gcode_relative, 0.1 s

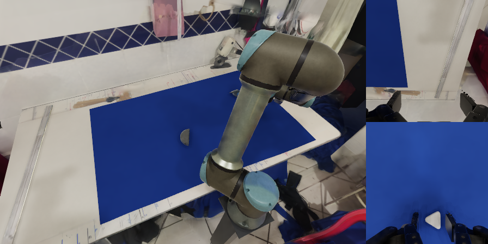R 421 -706 22, 0 0 -100, -43 90 0, 43. L 373 385 446, 51 1 -86, -1 100 0, 87. Camera -119 -8 821, 61 -24 -75, -38 -93 -1

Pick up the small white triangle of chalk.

T1 G91 G1 X-0.2 Y0.4 Z-1.0 A0.0 B0.0 C0.0 S42.3
